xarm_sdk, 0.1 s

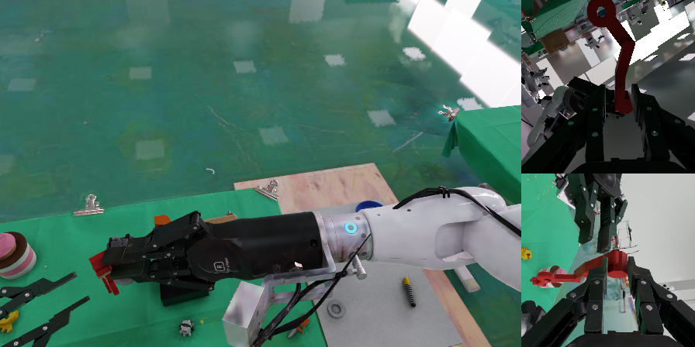R 411 54 399, 10 99 -11, 26 8 96, 21. L 400 113 368, 50 -86 -8, 79 42 45, 27. Camera 220 -48 763, 63 -19 -75, -20 -98 7
right.set_servo_cartesian([411.5, 53.9, 399.5, 96.7, -14.4, 172.7])
right.set_gripper_position(190)
left.set_servo_cartesian([399.8, 112.8, 368.4, 100.3, 63.0, 39.3])
left.set_gripper_position(240)

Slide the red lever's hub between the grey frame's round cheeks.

right.set_servo_cartesian([411.4, 54.2, 399.4, 96.6, -14.4, 172.7])
right.set_gripper_position(66)
left.set_servo_cartesian([405.7, 105.8, 369.2, 99.6, 62.8, 38.6])
left.set_gripper_position(244)
